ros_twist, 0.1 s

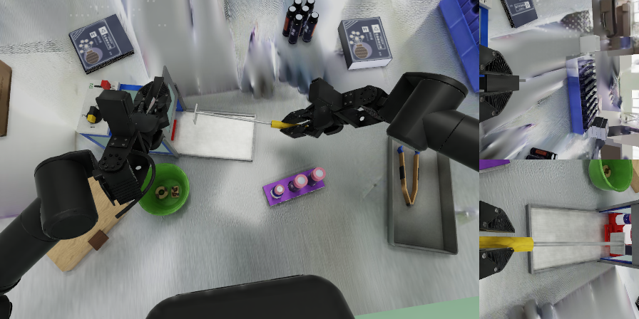R 463 -147 130, 13 63 -77, 98 -20 0, 20. L 505 165 280, 92 -13 -37, -14 -99 0, 21. Camera 176 -2 830, 27 -1 -96, -5 -100 0

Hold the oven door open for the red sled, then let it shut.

right_twist: {linear: {x: -0.035, y: -0.129, z: 0.010}, angular: {x: 0.00, y: -0.01, z: -0.43}}
right_gripper: {position: 0.000}
left_twist: {linear: {x: 0.001, y: 0.000, z: -0.141}, angular: {x: 0.00, y: 0.00, z: 0.00}}
left_gripper: {position: 0.000}
